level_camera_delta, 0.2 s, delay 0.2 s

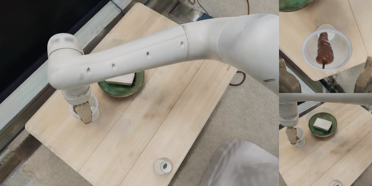R -205 673 211, -16 98 -8, 41 -1 -91, 137. Camera 819, 0 94 35, 100 0 0

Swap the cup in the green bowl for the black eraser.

R502532502500500500500
